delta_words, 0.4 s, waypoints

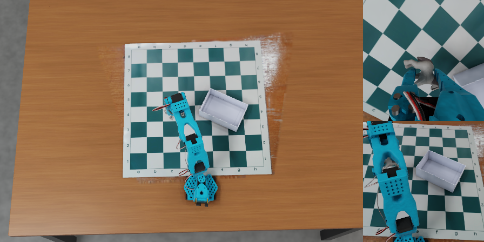R -28 1541 576, -5 99 14, 76 -6 65, 26. Camera 1629, 0 94 33, 100 0 0

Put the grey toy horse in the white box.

R right 115 up 4 away 18 cw 28 tipleft 2 close 26
